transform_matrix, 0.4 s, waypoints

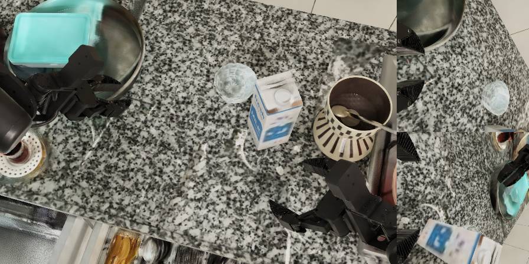R 502 -64 140, 32 72 -62, 92 -38 3, 97. L 596 334 89, 57 -37 -74, -62 -78 -9, 39. Camera 165 -1 1062, 38 13 -91, 33 -94 0
right matrix: 0.213 0.925 0.315 0.502 0.582 -0.379 0.720 -0.064 0.785 0.031 -0.618 0.140; gripper: 0.097
left matrix: 0.541 -0.623 0.565 0.596 -0.509 -0.777 -0.371 0.334 0.670 -0.087 -0.737 0.089; gripper: 0.039

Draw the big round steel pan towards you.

right matrix: 0.094 0.989 0.116 0.471 0.683 -0.149 0.715 -0.068 0.724 0.012 -0.690 0.135
left matrix: 0.313 -0.841 0.441 0.560 -0.777 -0.494 -0.391 0.402 0.547 -0.221 -0.808 0.086; gripper: 0.040
